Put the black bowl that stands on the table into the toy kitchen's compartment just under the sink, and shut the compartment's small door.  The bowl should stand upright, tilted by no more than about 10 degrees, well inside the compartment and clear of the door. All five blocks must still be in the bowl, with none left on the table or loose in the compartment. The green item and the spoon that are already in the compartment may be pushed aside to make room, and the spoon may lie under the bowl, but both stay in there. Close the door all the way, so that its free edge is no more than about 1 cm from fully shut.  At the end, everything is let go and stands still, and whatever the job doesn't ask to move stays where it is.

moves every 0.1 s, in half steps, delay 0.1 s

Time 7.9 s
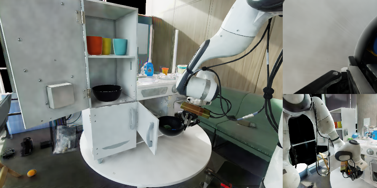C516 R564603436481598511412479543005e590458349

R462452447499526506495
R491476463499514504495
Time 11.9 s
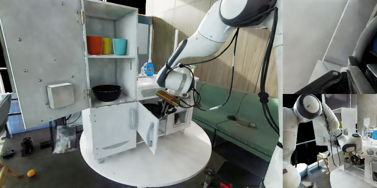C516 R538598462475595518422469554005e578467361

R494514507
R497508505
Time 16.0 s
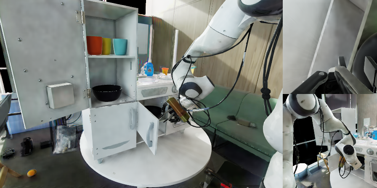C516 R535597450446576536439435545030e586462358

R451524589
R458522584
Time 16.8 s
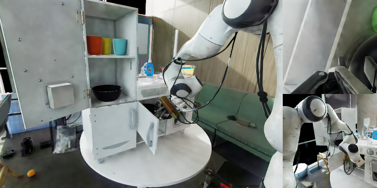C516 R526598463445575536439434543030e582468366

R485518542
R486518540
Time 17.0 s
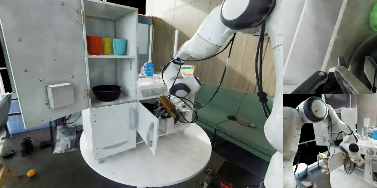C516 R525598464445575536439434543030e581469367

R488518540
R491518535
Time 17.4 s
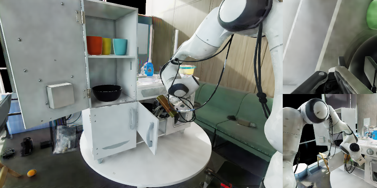C516 R523598466445575536439434543030e581470368

R498518524
R498516522
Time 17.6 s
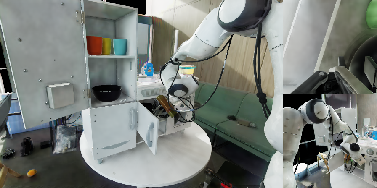C516 R523598467445575536439434543030e581470369

R498516522
R497516520
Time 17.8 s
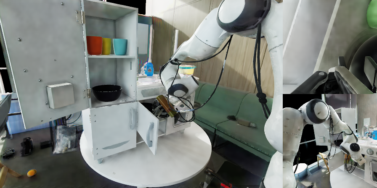C516 R523598468446576536438435543030e580471369

R497512514
R498508508
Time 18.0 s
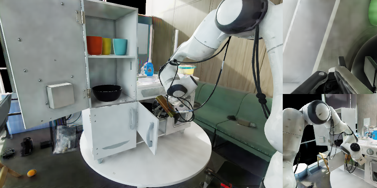C516 R523599469447576537437435543030e580472370

hold
hold
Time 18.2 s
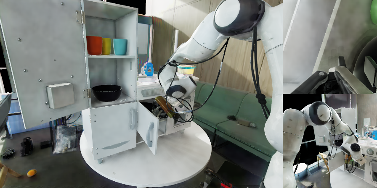C516 R523601470447577537437436544030e579473371

R500494498
R501494496
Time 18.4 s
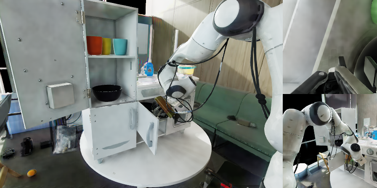C516 R523601470447577537437436544030e579473372

R501496496
R501496496
R503496497
R503496497
R503496497
R503496497
R518494469493496502500
R533492444485494502500
R545490419481492503500
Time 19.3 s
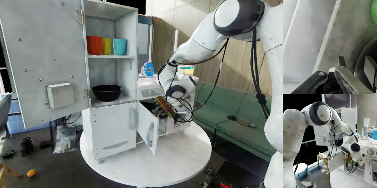C516 R523601469447577536437436544030e580472371

R540486423483492504500
R536474414481492503500
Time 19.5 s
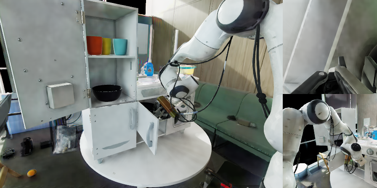C516 R526601465448579532436439546030e581470369

R529464408479492501500
R528458398478492498500
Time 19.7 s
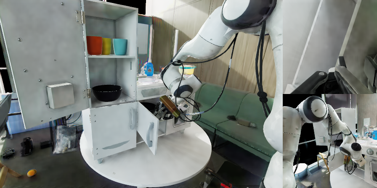C516 R529600461448580528435441547030e583468366

R520464414482494499500
R503438406483494494500
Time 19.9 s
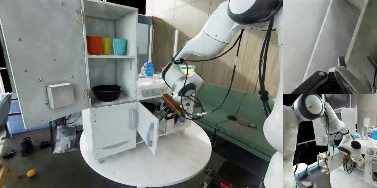C516 R530597455448582524433444549030e585465362

R487414398483494485500
R474390384481494479500
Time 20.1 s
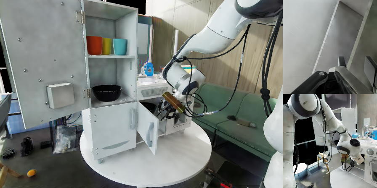C516 R531594451451584521431447550030e586462357

R466376372479494476500
R472372367479496476500
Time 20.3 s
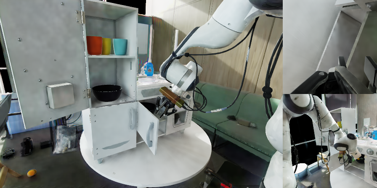C516 R528586445456588517427454550030e588459349

R482376368480496474500
R483384372481496470500
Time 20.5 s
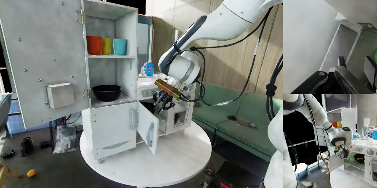C516 R524576437461591513423461550030e591456339

R478392373482496466500
R463422392488498466500
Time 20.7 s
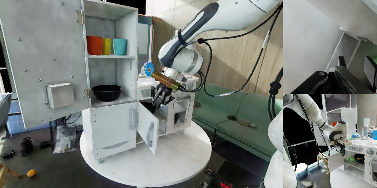C516 R521567428468594509420468550030e595454330

R448450413494500466500
R440472429499500465500
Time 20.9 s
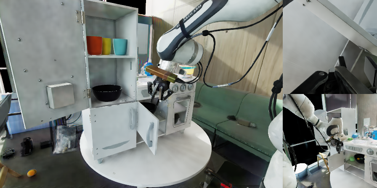C516 R518560420476597508417475550030e596454324

R456490452498500475500
R450500463501500473500
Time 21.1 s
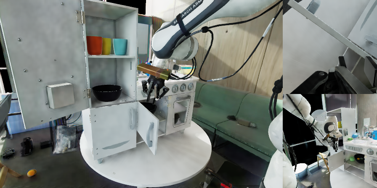C516 R513557415484598510415481549030e596454322

R444508467501500471500
R428512465502500468500
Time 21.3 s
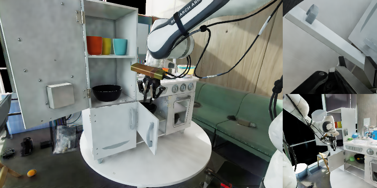C516 R509556412489599513414484549030e594454322

R441512473498500475500
R455540480497500479500
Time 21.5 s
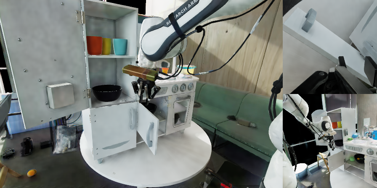C516 R504556409496599516413488548030e592454323

R471566491497502481500
R481580493496502483500
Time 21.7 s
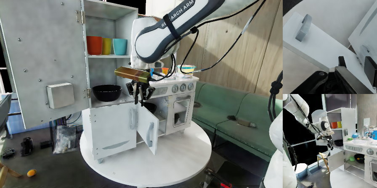C516 R500558408499598518413491548030e590454326

R507584504495496486500
R531578516496490491500
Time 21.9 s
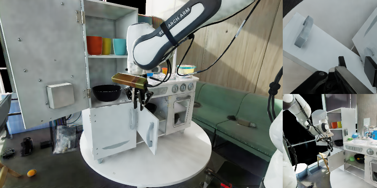C516 R500564407504598518413494548030e588455330

R542562523498488493500
R566542531500482494500
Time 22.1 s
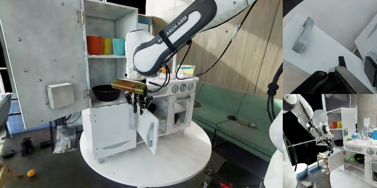C516 R500569408505598518412496547030e586455332

R582524535501476494500
R588512537503472495500
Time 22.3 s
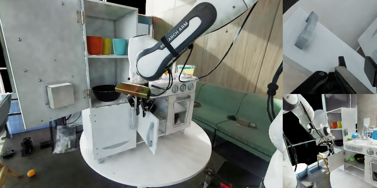C516 R504572410505598519410496544030e587455333

R595506540506464493500
R600504546510458492500
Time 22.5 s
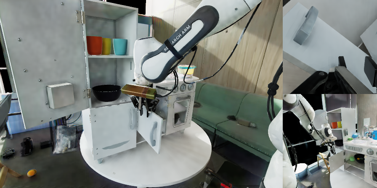C516 R509573413504598520408496538030e588455332

R584502536508464492500
R580504541508460492500
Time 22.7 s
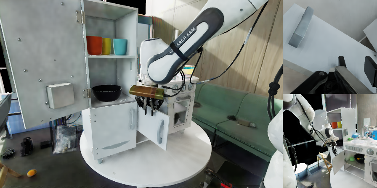C516 R514573417503597523404496529030e589455331

R578504549508456492500
R564504541508464494500
